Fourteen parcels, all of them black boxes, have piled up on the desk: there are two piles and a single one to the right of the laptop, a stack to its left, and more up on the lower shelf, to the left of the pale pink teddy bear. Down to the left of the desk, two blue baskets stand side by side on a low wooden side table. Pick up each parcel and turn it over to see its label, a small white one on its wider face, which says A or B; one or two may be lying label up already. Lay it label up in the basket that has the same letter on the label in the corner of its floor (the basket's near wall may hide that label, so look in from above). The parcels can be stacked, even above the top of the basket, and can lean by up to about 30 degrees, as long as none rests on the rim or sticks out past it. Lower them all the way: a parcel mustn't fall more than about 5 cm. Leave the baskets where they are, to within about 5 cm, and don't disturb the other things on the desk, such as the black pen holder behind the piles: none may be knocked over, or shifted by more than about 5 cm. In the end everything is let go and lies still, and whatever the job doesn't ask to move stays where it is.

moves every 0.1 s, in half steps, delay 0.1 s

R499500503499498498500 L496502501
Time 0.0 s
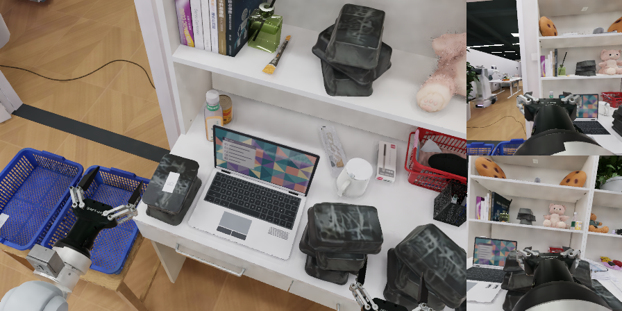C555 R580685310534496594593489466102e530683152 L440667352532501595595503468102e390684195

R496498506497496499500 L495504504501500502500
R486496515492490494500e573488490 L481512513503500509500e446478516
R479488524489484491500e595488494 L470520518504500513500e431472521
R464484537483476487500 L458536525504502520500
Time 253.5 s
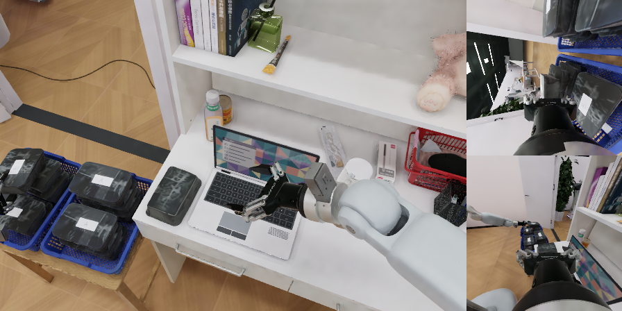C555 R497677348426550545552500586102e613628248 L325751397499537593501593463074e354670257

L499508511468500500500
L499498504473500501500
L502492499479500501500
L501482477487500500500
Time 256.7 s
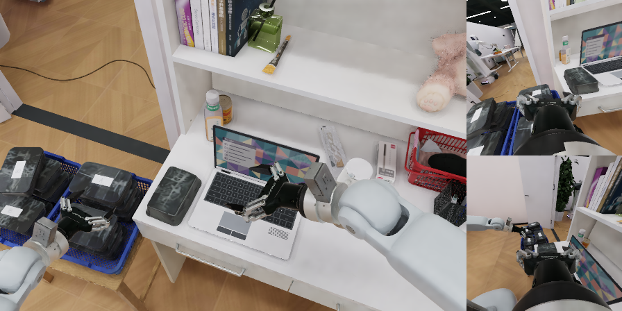C555 R497677348426550545552500586102e613628248 L407733371529545584589519459101e364678221

L575496490499498490500
L575494490499500490500
L577496489499500490500
L575494490499498490500
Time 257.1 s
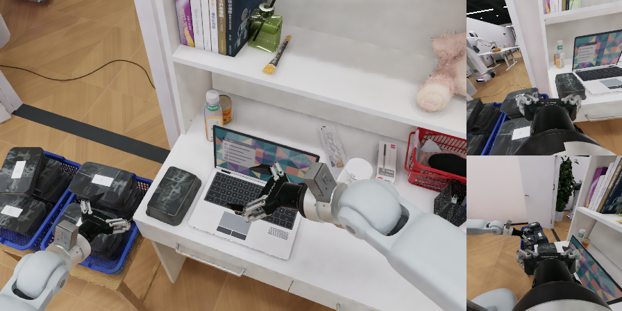C555 R497677348426550545552500586102e613628248 L422732369531544584591512461101e370683220

L575496490499498490500
L569496492499500490500
L558498491499500492500
L544498494500500494500
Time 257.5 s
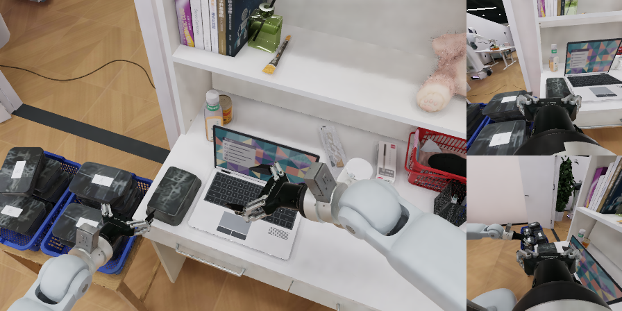C555 R497677348426550545552500586102e613628248 L437730367533542585592505462101e376689220

L528500495
L522500497
L524500496499500498500
L526500496499500496500
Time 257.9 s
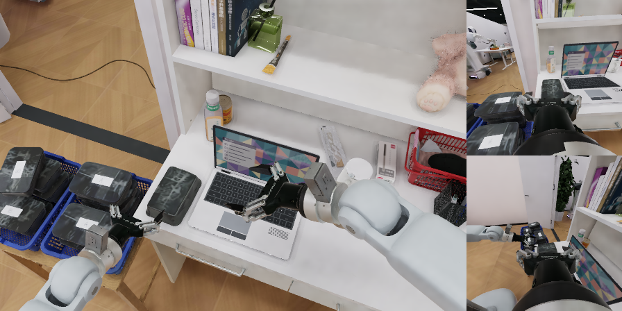C555 R497677348426550545552500586102e613628248 L442730366533541585592503462101e378690220

L520502497
L518502498499500498500
L516502497
L516502497499500496500
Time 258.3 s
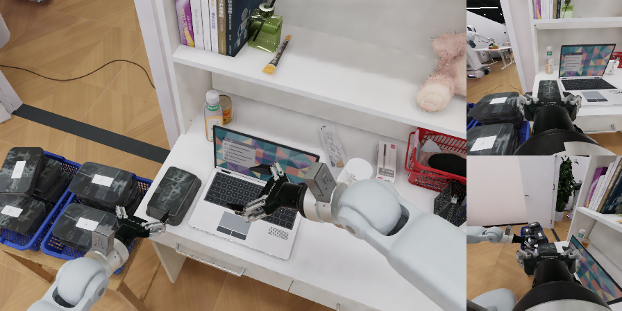C555 R497677348426550545552500586102e613628248 L445730366534541585593502462101e380692220

L518500496
L512500498e494498506
L506502498e492496507
hold
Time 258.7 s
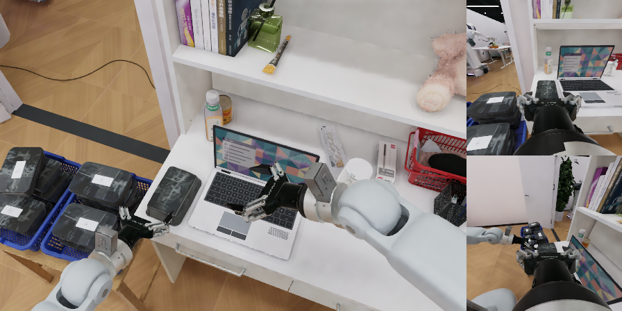C555 R497677348426550545552500586102e613628248 L447730365534541585593500462101e381692220

hold
hold
L503504503
L504504507
L509514520
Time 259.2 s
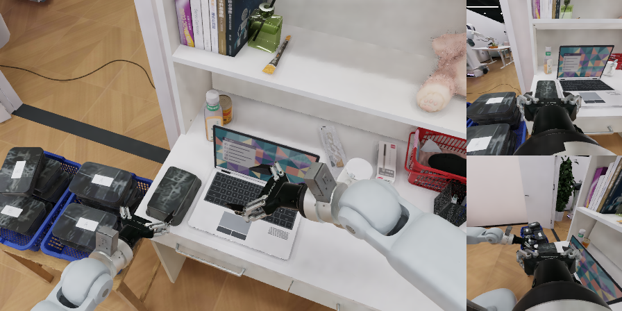C555 R497677348426550545552500586102e613628248 L448730366535541585593500462101e381692221

L512524530
L514534542
L516538547
L515538539
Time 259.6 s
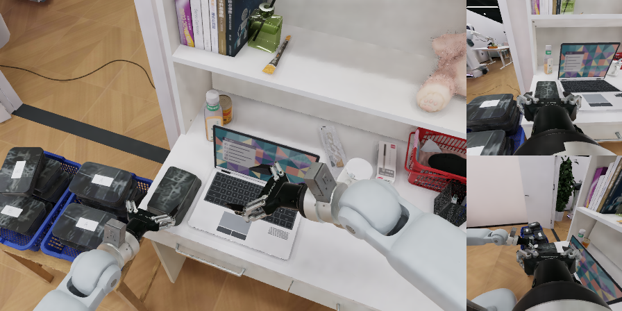C555 R497677348426550545552500586102e613628248 L451734373535540585593500462101e383696227

L511538528
L507538515
L504538507
L503534501
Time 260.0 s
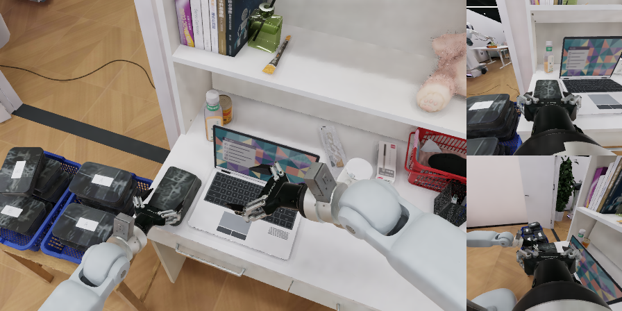C555 R497677348426550545552500586102e613628248 L452740378534540585593500462101e386698233

L503530501
L503520501499502498460
L502512499499502498460
L498506494498500501460
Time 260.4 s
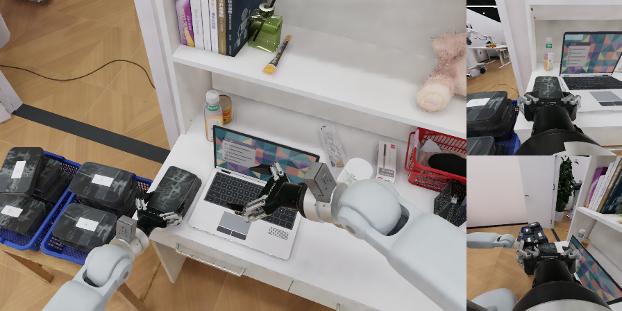C555 R497677348426550545552500586102e613628248 L453744379535540585592500462099e387699233

L494502489498500501460
L486502471498500501460
L479498456
L477500444
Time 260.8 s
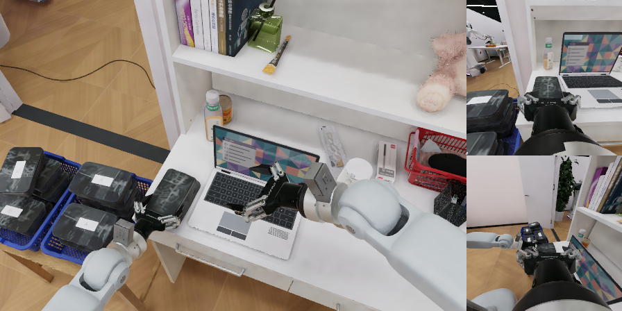C555 R497677348426550545552500586102e613628248 L451744375535540584592500461099e385698230

L474500441
L477504451
L482506460
L490506476500500500514
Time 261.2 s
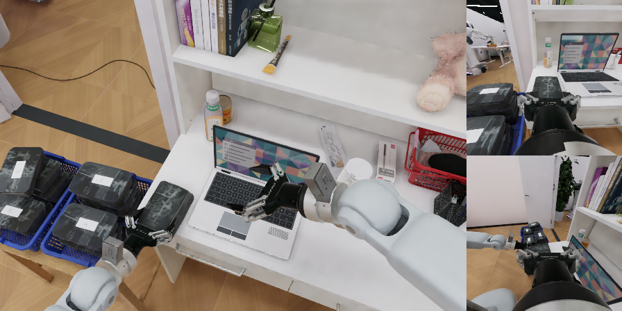C555 R497677348426550545552500586102e613628248 L447744365535540584592500462099e382693221

L494508487
L495502491
L495496491
L489490480
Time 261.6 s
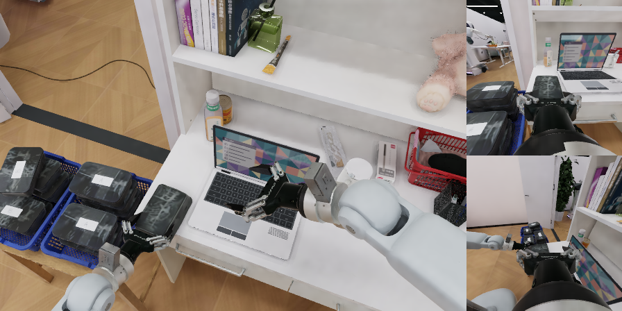C555 R497677348426550545552500586102e613628248 L446745362535540584592500462101e380691217

L485488467
L480494452506500498500
L477502444509500497500
L472520436511500496500
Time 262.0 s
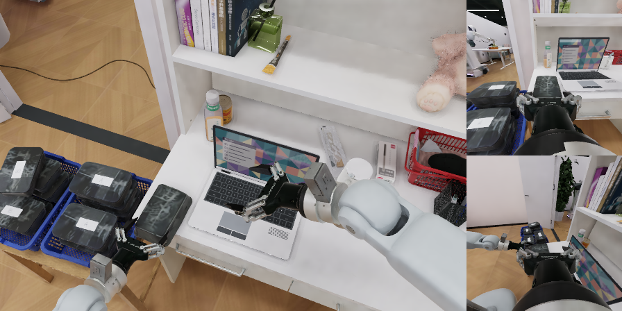C555 R497677348426550545552500586102e613628248 L443742354536537586592500461101e378686211

L470524436513500494500
L471530440511498494500
L475526449509498497500
L485520467509502508473
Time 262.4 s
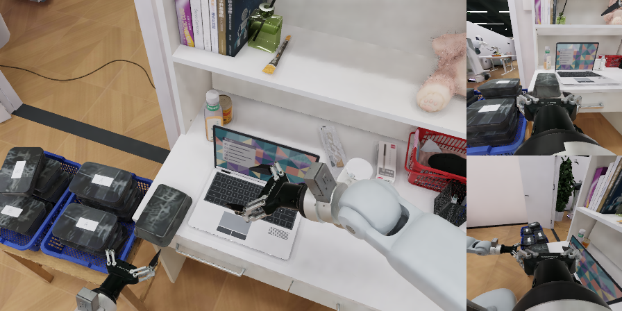C555 R497677348426550545552500586102e613628248 L438745343537526589592500462101e378680202

L491516480509506516473
L495506491512506523480
L496508495510508530495
L501504497521516556500
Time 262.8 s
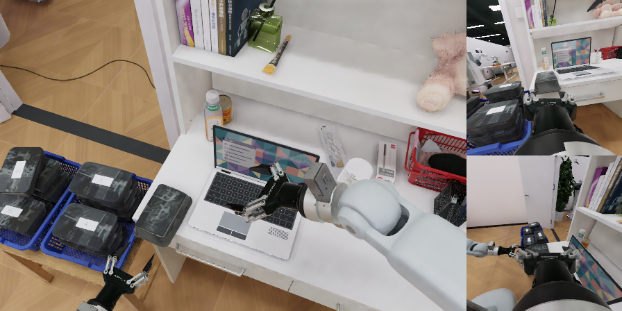C555 R497677348426550545552500586102e613628248 L436747339537524590589516458074e378679200

L499500498534522582500
L501500497535522585500
L501502497535524585500
L502500499535524585500
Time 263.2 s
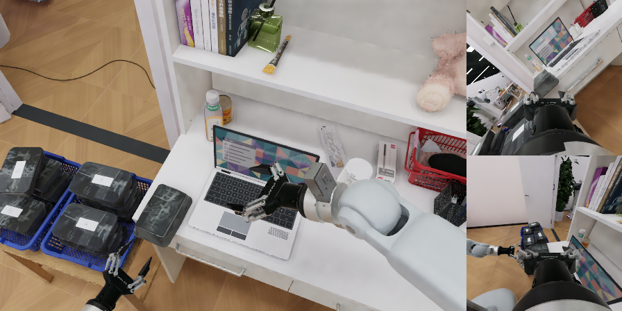C555 R497677348426550545552500586102e613628248 L436747339538524590555572458074e375678202

L500502500535524587500
L502502499527516561500
L501500504518510534500e497504509
L503504508520506523500
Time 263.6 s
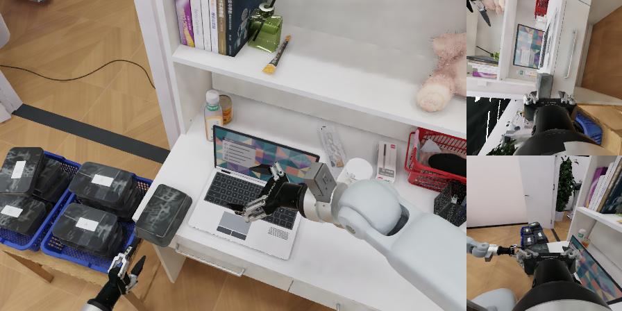C555 R497677348426550545552500586102e613628248 L436747339538523589504596473074e370677206

L501502515524504515500
L506510517522500503500
L505510521521498495500
L511512526517500494500
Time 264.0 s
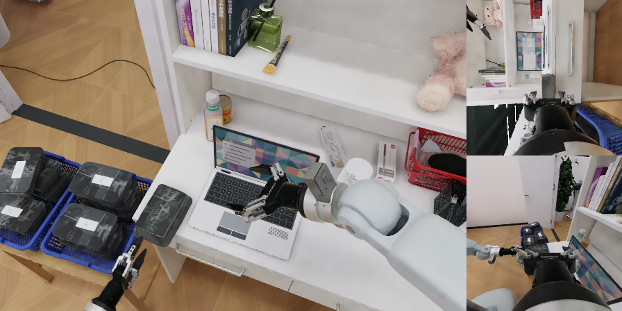C555 R497677348426550545552500586102e613628248 L438745343539510592497600491074e374682209

L509512533513500496500
L513508540507500496500
L518508542502498499500
L513504534
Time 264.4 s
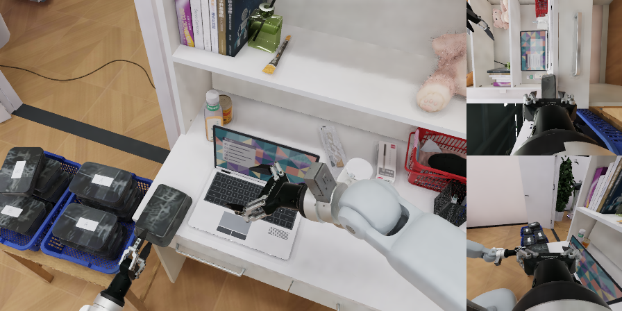C555 R497677348426550545552500586102e613628248 L441746350539500592500600500074e379689215

L510504522
L503506509500500500460
L503504503500500500460
L502500499500500500460
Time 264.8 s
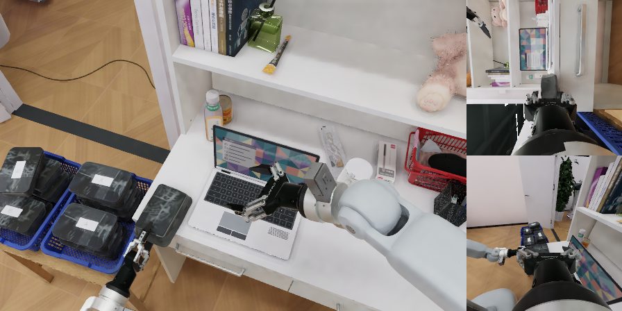C555 R497677348426550545552500586102e613628248 L442746354539500592500600500055e381691218

L502494499500500500460
L502468499500500500460
L500442500500500500460
L497406503
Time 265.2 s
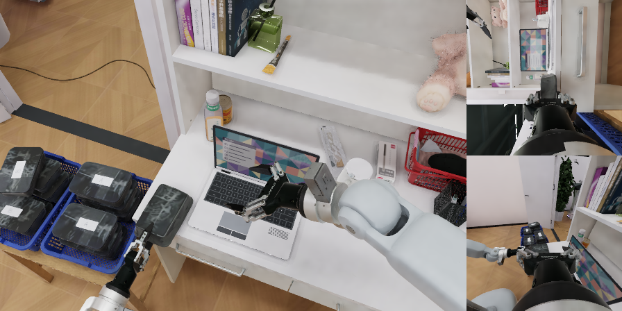C555 R497677348426550545552500586102e613628248 L443743354539501592500600499046e379690217

L499384504
L503380503
L505388503
L503422501498500488490
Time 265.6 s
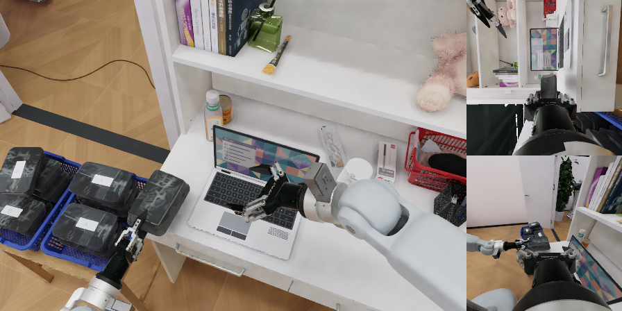C555 R497677348426550545552500586102e613628248 L442723354539501592500600499046e373683213

L501446502495500479490e485484494
L500476500489500472490e494492496
L502490499487500468490
L500496500475500439490
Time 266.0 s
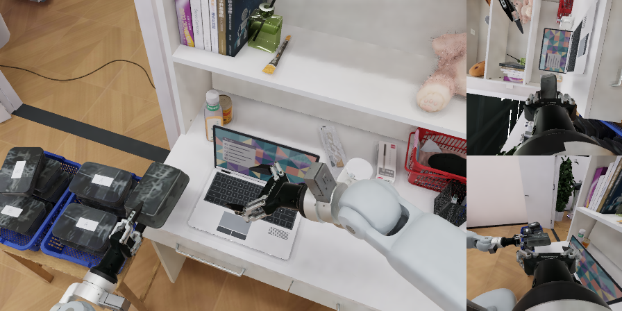C555 R497677348426550545552500586102e613628248 L443715354539500592517598493046e371680211

L498498501463500409490
L496496501462500405490
L498498501459500404490
L496498501459498404490
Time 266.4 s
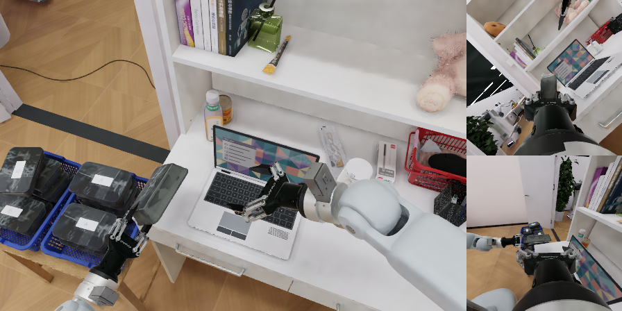C555 R497677348426550545552500586102e613628248 L443714354539500592572562469046e374681208

L498498501462498405490
L500496500473500433490
L498500501485500461490
L498498501489500472490
